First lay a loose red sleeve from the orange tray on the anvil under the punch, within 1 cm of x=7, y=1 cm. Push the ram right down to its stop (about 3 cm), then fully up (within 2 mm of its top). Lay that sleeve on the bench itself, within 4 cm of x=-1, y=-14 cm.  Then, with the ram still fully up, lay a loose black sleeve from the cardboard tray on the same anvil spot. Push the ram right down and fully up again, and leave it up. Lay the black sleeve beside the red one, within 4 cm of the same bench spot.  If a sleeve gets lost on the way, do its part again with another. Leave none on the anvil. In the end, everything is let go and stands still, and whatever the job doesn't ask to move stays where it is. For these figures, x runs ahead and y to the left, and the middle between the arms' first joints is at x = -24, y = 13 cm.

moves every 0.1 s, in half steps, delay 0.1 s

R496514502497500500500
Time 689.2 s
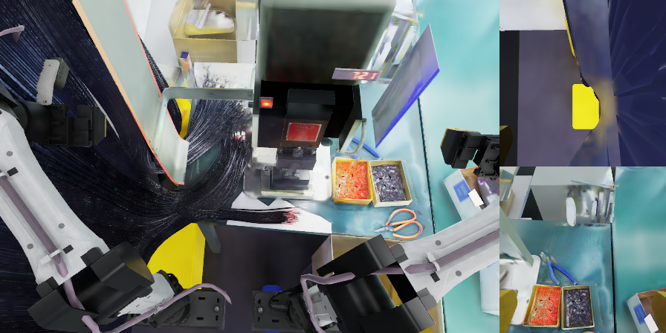C566 R597629324504555584600499496094 L422630328501588547600501496094

R493526505494500501500
R488544508492502501491
R483548512490502497491
R474558510487502497486
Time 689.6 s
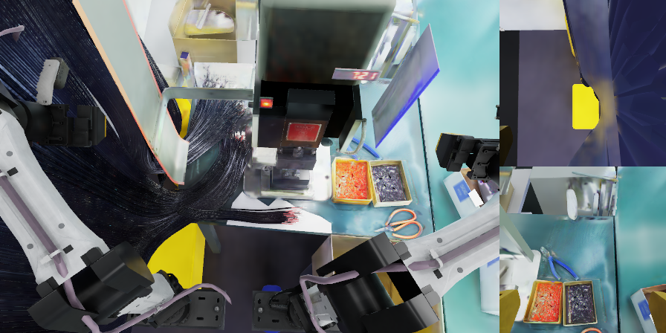C566 R597636325503558581600501496088 L422630328501588547600501496094

R471558508487502494490
R473554509488504493495
R473556509489504494488
R473560512488504496488
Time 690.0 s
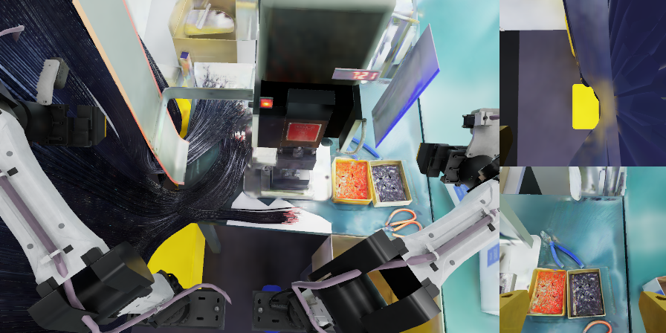C566 R593650328502565576600501496073 L422630328501588547600501496094

R471562510488502496494
R481536508492502494500
R481536508492502494488
R482540513493502492488
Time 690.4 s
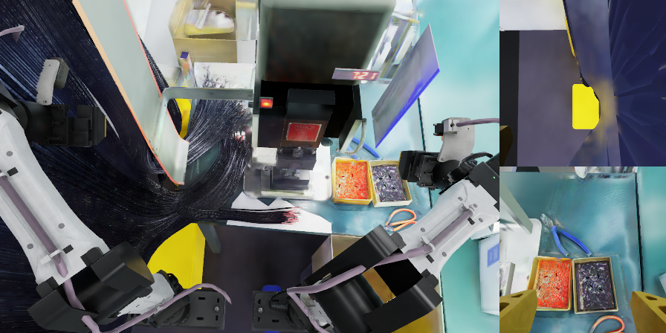C566 R589662329501570571600502496061 L422630328501588547600501496094

R473558514489502494494
R480540509492502497500
R483542509492504497488
R484550513491504495488
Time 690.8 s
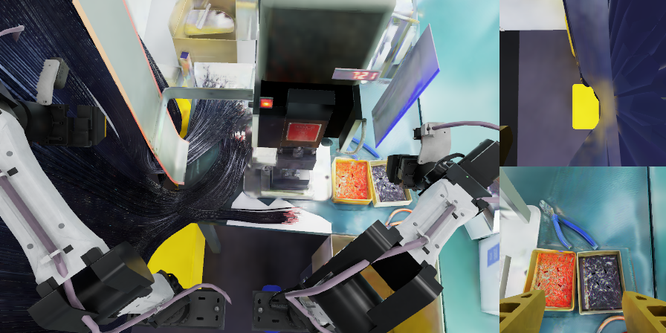C566 R585672331502574567600500497050 L422630328501588547600501496094

R478570515488502498495
R484556510490502500500
R485560509489504501488
R483564515488502498488
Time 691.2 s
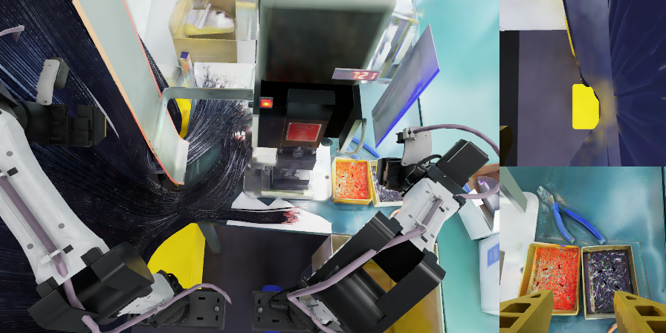C566 R581682333503577564600499498038 L422630328501588547600501496094

R478576518487502500494
R483560509489502501500
R483560509490504500490
R486556514491502498490
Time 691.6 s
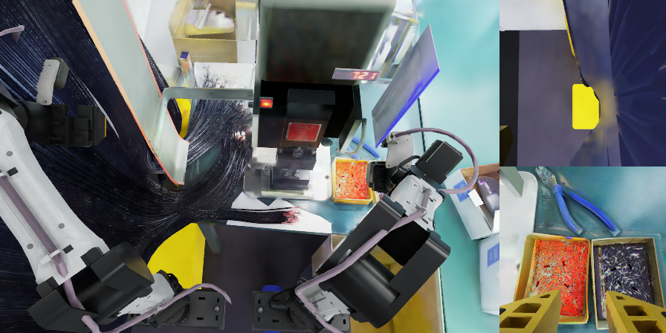C566 R578693335502581559600499499027 L422630328501588547600501496094

R480562515490500500495
R485552509490502500500
R490538510494502498494
R491528511497502498494
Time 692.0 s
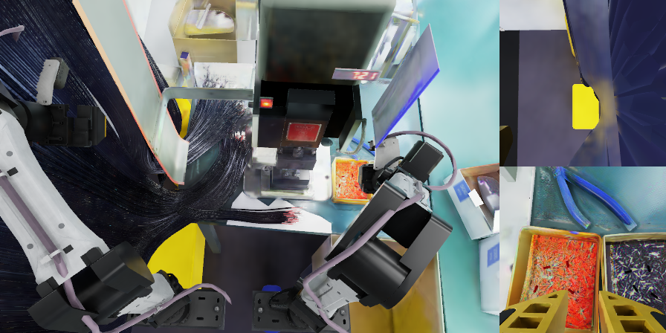C566 R575702337502584555600498500019 L422630328501588547600501496094

R491528511496500499500
R491524508
R494518508
R495512509
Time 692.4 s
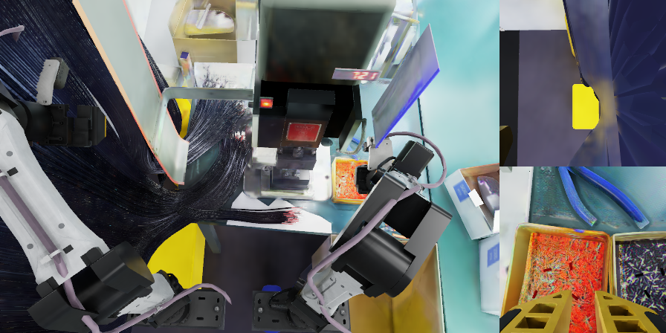C566 R573707338501585553600498500015 L422630328501588547600501496094

R494514511498500499500
R493516509
R494516511498498499500
R498508509
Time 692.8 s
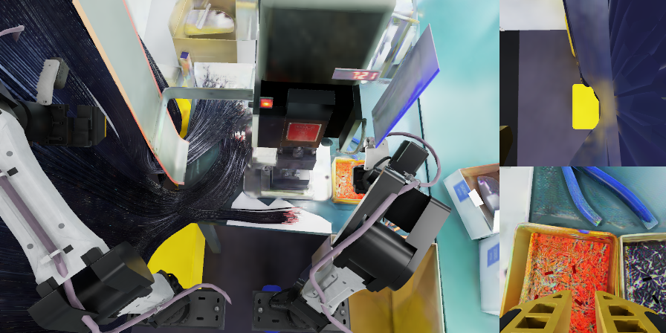C566 R572709339501585552600498501015 L422630328501588547600501496094

R498504506
R499498507
R501498508
R502498507
R502498507
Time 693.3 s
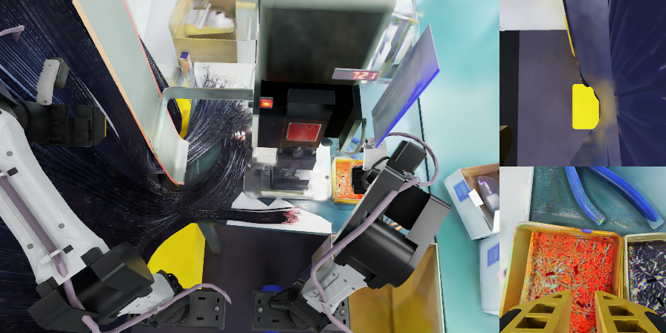C566 R571710339501586552600498501015 L422630328501588547600501496094

R501498506
R502498504
R500500503
hold
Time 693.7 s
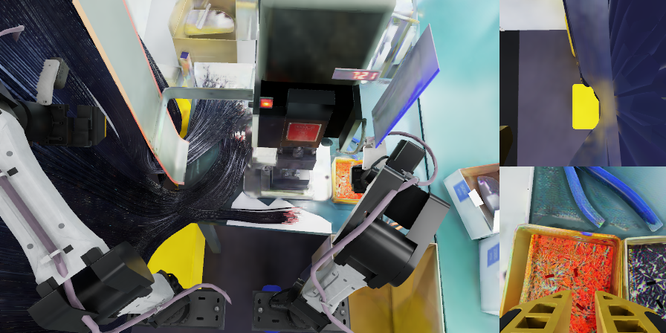C566 R571710340501585552600498501015 L422630328501588547600501496094

hold
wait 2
R500502503502502501500
R498508506500502503500
R493520509501506506500
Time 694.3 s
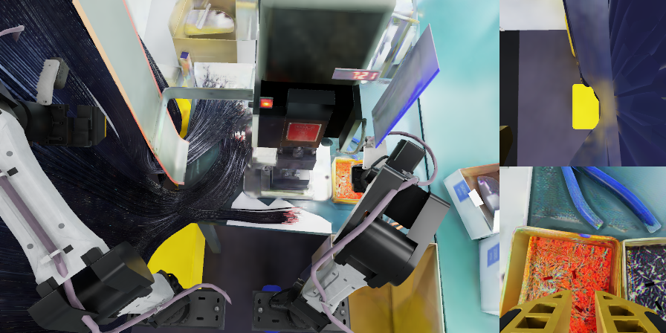C566 R572710340502585552600498501015 L422630328501588547600501496094

R489530514501508508500
R488536516500508510500
R487542513498506509500
R491536508498504506500
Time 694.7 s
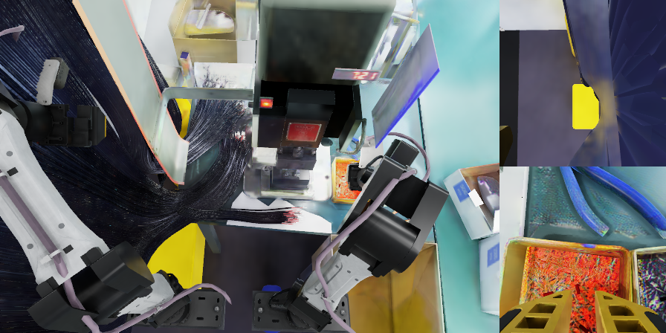C566 R570715343501585553600500498015 L422630328501588547600501496094

R497528508500500503500
R500518503
R502514501
R500506500
